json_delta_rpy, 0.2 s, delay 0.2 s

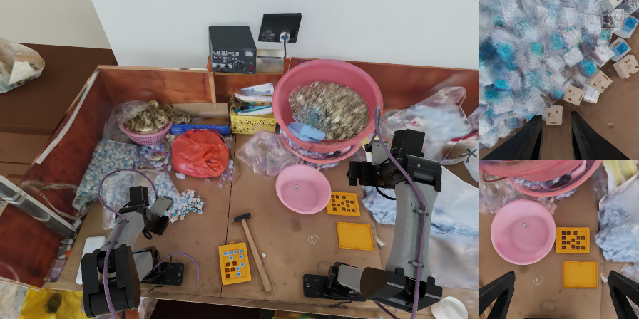R 272 -338 302, 47 3 -88, 2 -100 -2, 90. L 174 317 16, 28 -12 -95, -32 -95 2, 25. Camera -156 23 981, 55 2 -83, 8 -100 2

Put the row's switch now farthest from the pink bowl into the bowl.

{"left": {"position": {"x": 0.4, "y": 0.1, "z": -0.1}}}
